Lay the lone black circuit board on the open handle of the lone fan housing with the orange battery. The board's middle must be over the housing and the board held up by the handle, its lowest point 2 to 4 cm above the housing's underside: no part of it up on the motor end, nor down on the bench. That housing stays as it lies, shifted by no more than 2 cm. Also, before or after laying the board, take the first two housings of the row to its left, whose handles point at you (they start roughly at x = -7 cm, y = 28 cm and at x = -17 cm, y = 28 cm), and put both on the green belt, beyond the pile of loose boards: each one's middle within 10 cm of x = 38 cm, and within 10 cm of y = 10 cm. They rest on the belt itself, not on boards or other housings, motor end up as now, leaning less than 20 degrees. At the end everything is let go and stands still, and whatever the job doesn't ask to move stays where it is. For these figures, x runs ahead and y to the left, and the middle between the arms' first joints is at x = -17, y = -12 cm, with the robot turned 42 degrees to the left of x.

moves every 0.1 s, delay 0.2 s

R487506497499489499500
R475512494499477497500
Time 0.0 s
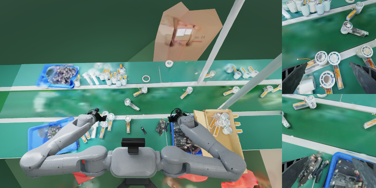C561 R568790362486581556596498527078e614707264 L425788363520580557595499469079e374705266

R468517492498472496500
R466518492497471496500
R464518492497470497500
R463517492498470497500
R463517492498469497500
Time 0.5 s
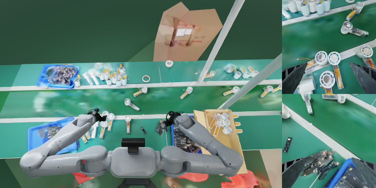C561 R556795359471584546579494562078e614711269 L425788363520580557595499469079e374705266

R462517493497469497500
R463517494498470497500
R461515495498470498500
R461516493498469498500
R461516494499469497500
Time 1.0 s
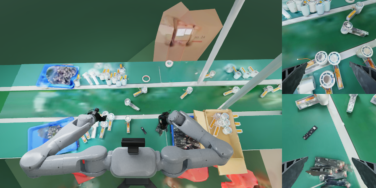C561 R539805353458588521532493594078e613724282 L425788363520580557595499469079e374705266

R462518494498469497500
R461518495498468497500
R463519495498468497500
R463520494498468497500
R469518496499478498500
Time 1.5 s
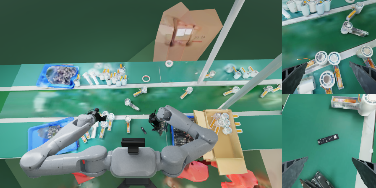C561 R523815348461592493476497597078e603737302 L425788363520580557595499469079e374705266

R474515497500488499500
R487508498500495499500
R495502498
hold
hold
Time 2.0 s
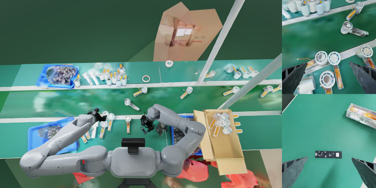C561 R510823346469593479445500584078e590743315 L425788363520580557595499469079e374705266

hold
R500509498
R500518495
R499525494
R499527496
R499521497
R499514497
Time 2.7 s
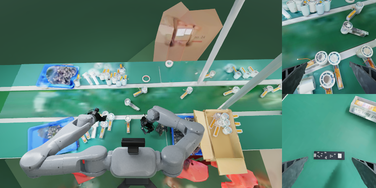C561 R510830345469593480445500584078e589745315 L425788363520580557595499469079e374705266

R499507499
R500503499
hold
hold
R499501499
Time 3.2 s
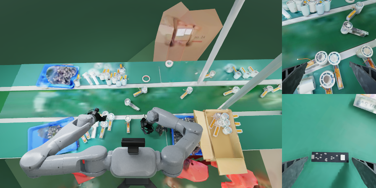C561 R510835344469593480445500584078e588747315 L425788363520580557595499469079e374705266

R499502499
R499503499
R499504499
R499504500
R500503500
R500503500
R500503499
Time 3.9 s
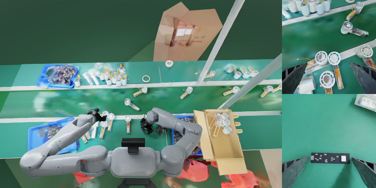C561 R510836344469593480445500584078e588748315 L425788363520580557595499469079e374705266

R499503499
R499504500
R500500500
R500500500
hold
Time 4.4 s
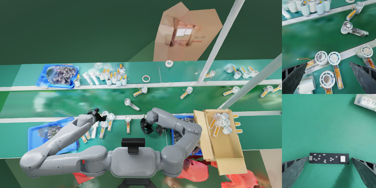C561 R509837344468593480445499583077e587748315 L425788363520580557595499469079e374705266

hold
R500501500500500500460
R500501500500500500460
R501501499500500500460
R501501499500500500460
R500487500501505500460
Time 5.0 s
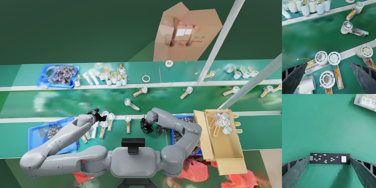C561 R509837344469593480445499583071e587748315 L425788363520580557595499469079e374705266

R500474500502510501490
R490467503504512502490
R482469505505514501490
R469481504505513502490
R461493504504513502490
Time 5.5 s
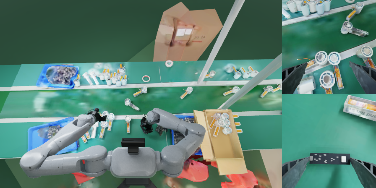C561 R507828344466593488458497591071e590746313 L425788363520580557595499469079e374705266

R456498501503513502490
R454497501504513503490
R454498500504512503490
R454499499503512503490
R465503499501508503490
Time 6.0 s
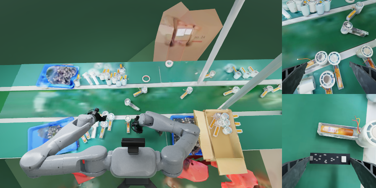C561 R489825347463593505484488598071e584753315 L425788363520580557595499469079e374705266

R476507498500504502490
R490505500
R495500499
hold
R499499502
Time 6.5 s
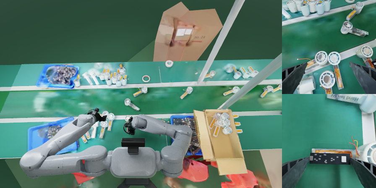C561 R477827346462592511494486599071e575761315 L425788363520580557595499469079e374705266

R499499502
R500499502
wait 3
R498502499
R496504498500498500490
R497505498
R499505499
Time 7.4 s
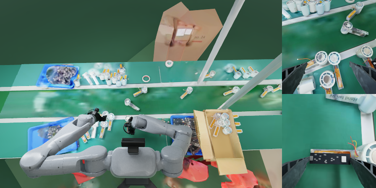C561 R476828347462592511494486599071e574761315 L425788363520580557595499469079e374705266

R500503500500500500514
R499501499500500500508
R499501499500500500506
hold
hold
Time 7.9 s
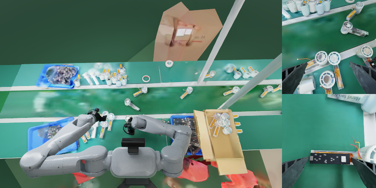C561 R476829347461592511493486599077e574761315 L425788363520580557595499469079e374705266

hold
R500496500
R500491500
R502473499
R505458499
R526459493500500500500 L498511493500498500462
R548468486499500500500 L495523486499496501462
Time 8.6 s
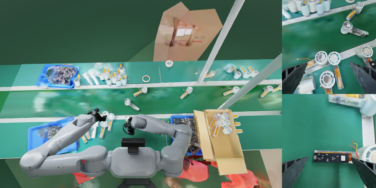C561 R476823345462592510493487599077e577758315 L425788363520580557595499469079e374705266

R564481482498501499500 L492540473497494501476
R567487479497502499500 L491548468498493501495
R570490478496502498500 L492549466497494501500
R570491477496502498500 L495544469496494501500
R570491478497503498500 L496533478497496500500
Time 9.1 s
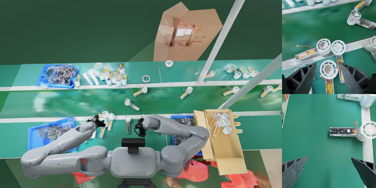C561 R500810336461592505493491599077e597743306 L422804354513580558598500478042e374705266

R569491477497503499500 L498524484
R567491477496502499500 L498513492
R565492478496502498500 L500506496
R551492484497503498500
R538492487498503498500
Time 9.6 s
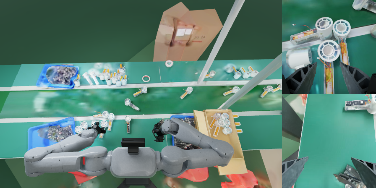C561 R532805325461592500493497600077e613722280 L420816346510582556598500482042e374708269

R519494493
R507497498
hold
hold
hold
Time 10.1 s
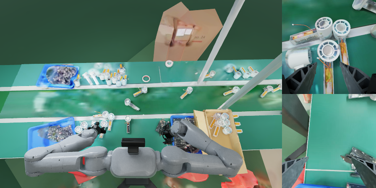C561 R544803321462593498495500600077e614712268 L421816346510582556598500482042e374709269

L500512501
L501524502
L501532500
L501534500
L500527499
L500519499
L499509500500500500460
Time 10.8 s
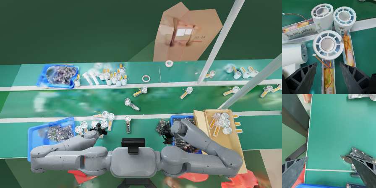C561 R544802321462593498495500600077e614712268 L421828346511582557598500482042e374718273

L500503500500500500460
L500500500500500501473
L500500500500500500478
L500500500500500500478
L500500500500500500478
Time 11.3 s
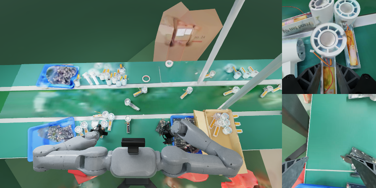C561 R544802321462593498495500600077e614712268 L421832346510582557598500482023e374721274

L500493500
L500485500
L499478502
L498475503
L498483503
L498493503
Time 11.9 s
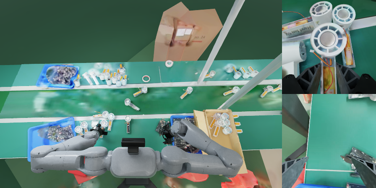C561 R544802321462593498495500600077e614712268 L421827346511582556598499482023e374717273

L499498502
L500498501
L500498501
L499498502
L498499502
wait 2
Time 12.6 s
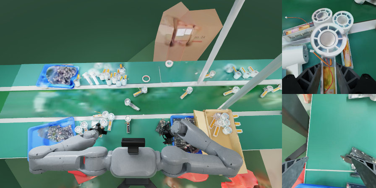C561 R544802321462593498495500600077e614712268 L421824346511582556598500482023e374715272

hold
L508486503
L516472507
L537468518501504499490
L552473524501507500490
L565484528502509498490
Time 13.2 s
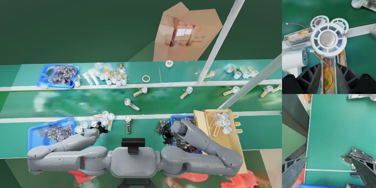C561 R544802321462593498495500600077e614712268 L425817348510583555598500482023e374715272

L569493530502510498490
L568498529501510498490
L569497530501510498490
L567498529501510499490
L568497529501510498490
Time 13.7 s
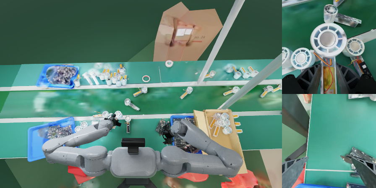C561 R544802321462593498495500600077e614712268 L454813362518582554594501467023e380736287

L568498528500510498490
L567498528500510499490
L566498528500510499490
L566498527500510499490
L566499527501510500490
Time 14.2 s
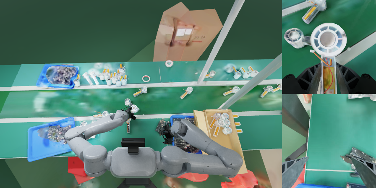C561 R544802321462593498495500600077e614712268 L486812377528582550587500450023e399752309

L566499527501510500490e554491540
L566498527500510500490e555483538
L564497530501510500490
L563503528501510500490
L561511526501509501490
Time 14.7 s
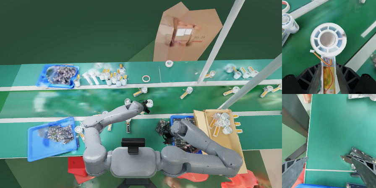C561 R544802321462593498495500600077e614712268 L518813392538582543577499436023e425751328

L550529522501505501490
L541543517e570496495
L523542508e553501490
L511530504
L504520501
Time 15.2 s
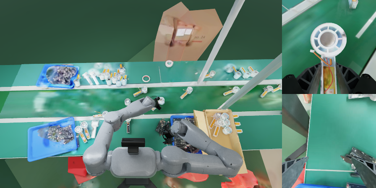C561 R544802321462593498495500600077e614712268 L543825403542582540570499428023e456747333

L502515498
L503507498500501500522
L502504498500501500522
L502501498500500500517
L501501498
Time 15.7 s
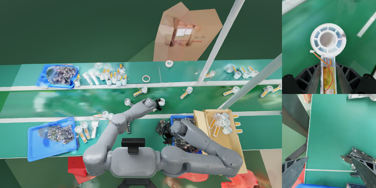C561 R544802321462593498495500600077e614712268 L545833405541582540570500428034e466748330

L502502498
L501502498
L501501498
hold
hold
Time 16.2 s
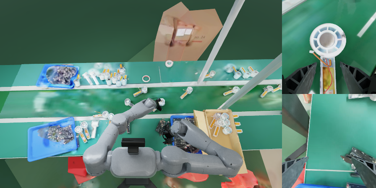C561 R544802321462593498495500600077e614712268 L545833405541582540570500428043e466748330

hold
L495487496
L490473492
L483455488
L477446483
L461459482500496499500
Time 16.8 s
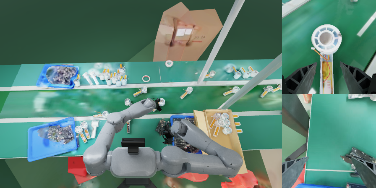C561 R544802321462593498495500600077e614712268 L542826401540583540570500429043e456748332

L449476480500491499500
L441494478499489500500
L440500477498489500500e444502484
L440502478498489500500e446497482
L437502481499489501500
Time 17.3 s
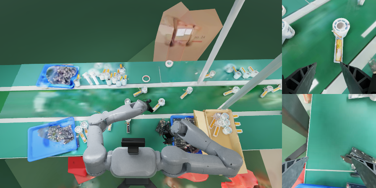C561 R544802321462593498495500600077e614712268 L519813391535583544579500439043e427750329

L438502480499488500500
L438502479498487500500
L439502478498488500500
L438502480499488501500
L437502480499488501500
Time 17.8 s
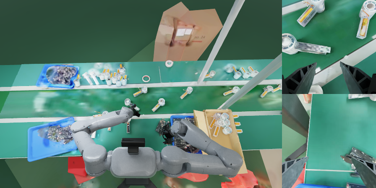C561 R544802321462593498495500600077e614712268 L488814380524584548590499457043e402748316

L438502479498488501500
L437502479498487501500
L437502480499487501500
L441502480498489501500
L445502481498490501500
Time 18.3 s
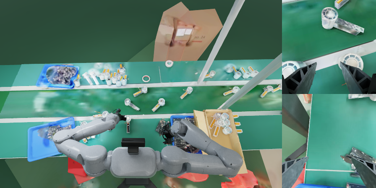C561 R544802321462593498495500600077e614712268 L456815369512586551598499478043e384739299

L459501487500493501500
L471503490500497501500
L487502494
L495500498
hold
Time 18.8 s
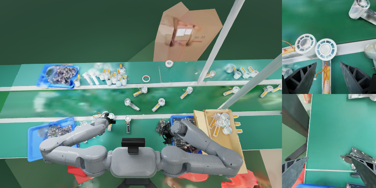C561 R544802321462593498495500600077e614712268 L436816362504586550600501490043e376729285

hold
L501512502
L501524504500499499500
L501533501
L501534501
L501528499
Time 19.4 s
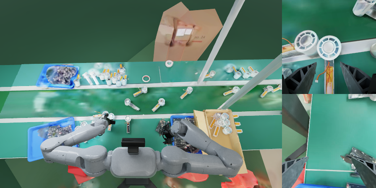C561 R544802321462593498495500600077e614712268 L435821362504586550600500491043e377730286

L502520498
L502509499500500500460
L502503500500500500460
L501500501500500500471
L500500501500500500477
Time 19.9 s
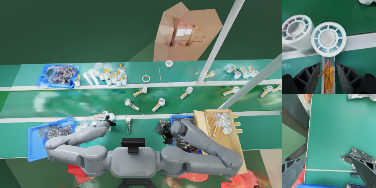C561 R544802321462593498495500600077e614712268 L435832362504587550600500491027e379736288

L500500501500500500477
L500500501500500500477
L500493501
L500485501
L500478502
L500475502
L500483502
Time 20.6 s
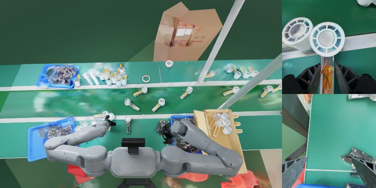C561 R544802321462593498495500600077e614712268 L435829362504587549600500491024e378734288

L501493502
L500498501
L501498501
L501498501
L501498501
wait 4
L507487503
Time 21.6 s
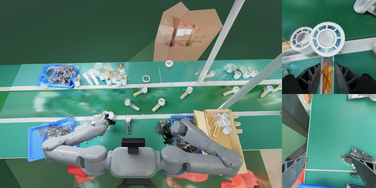C561 R544802321462593498495500600077e614712268 L435824362504587550600500491024e378732287

L514473506
L534469518501505499490
L550473526501509499490
L560484531502511499490
L562493532502513499490
L563499530500514499490
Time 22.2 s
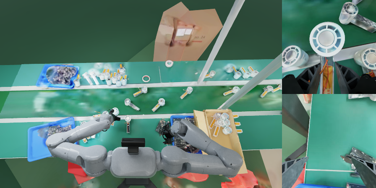C561 R544802321462593498495500600077e614712268 L449813369507587549599501484024e382736295

L562499531500513499490
L562499531501513499490
L562499530501513500490
L562500529500513500490
L562499530500514499490
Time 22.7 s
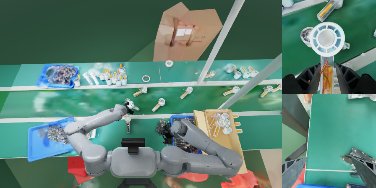C561 R544802321462593498495500600077e614712268 L476812384518587547593500463024e397745315

L561499530500513500490
L559499530501513500490
L560507529501513500490e559480527
L556515528500512501490e566479522
L543530525501507502490
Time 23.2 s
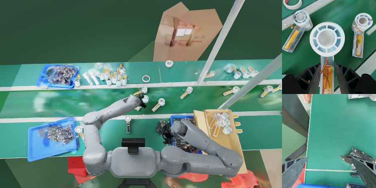C561 R544802321462593498495500600077e614712268 L509813401531586540580499440024e425745332

L533543520
L519542508
L510531501
L504519501
L502514499
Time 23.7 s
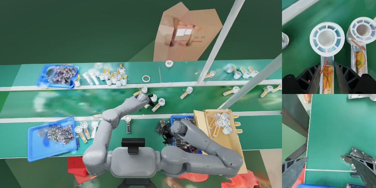C561 R544802321462593498495500600077e614712268 L526828411534586537574500433024e453743336

L502508498500501500521
L501504498500501500521
L501502499500500500517
L501502499
L501502499
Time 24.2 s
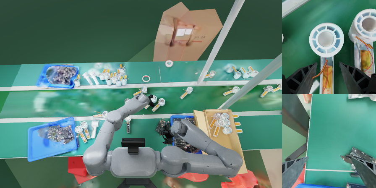C561 R544802321462593498495500600077e614712268 L527833411534587537574500433042e458745334

L501502498
hold
hold
hold
hold
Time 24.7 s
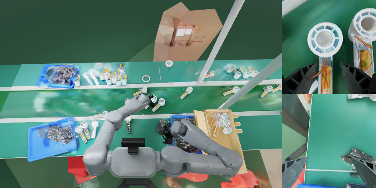C561 R544802321462593498495500600077e614712268 L527833411534587537574500433043e457745334

L494488494
L488476488
L482460482
L478451478
L482456481
L487466486
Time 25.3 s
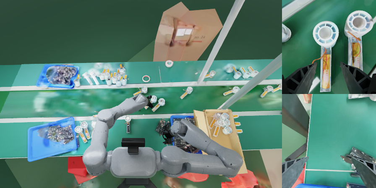C561 R544802321462593498495500600077e614712268 L521823404532587537575500434043e443743336

L493483492e484488502
L498493499e494490503
L498498502
hold
hold
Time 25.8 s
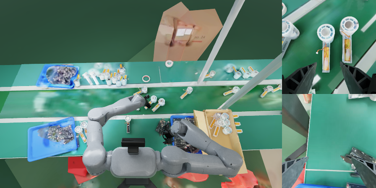C561 R544802321462593498495500600077e614712268 L517812399534587537574500433043e430739336

hold
hold
hold
hold
hold
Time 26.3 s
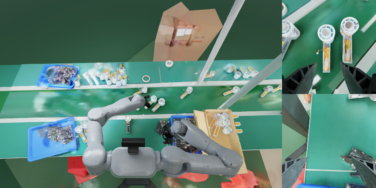C561 R544802321462593498495500600077e614712268 L517812399534587537574500433043e430738336

hold
hold
hold
hold
hold
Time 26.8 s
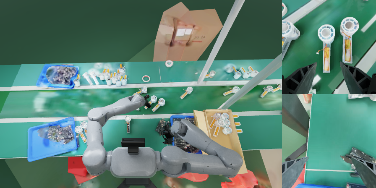C561 R544802321462593498495500600077e614712268 L517812399534587537574500433043e430738336

hold
hold
hold
hold
hold
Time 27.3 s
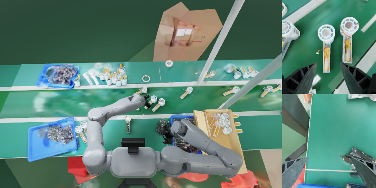C561 R544802321462593498495500600077e614712268 L517812399534587537574500433043e430738336

done
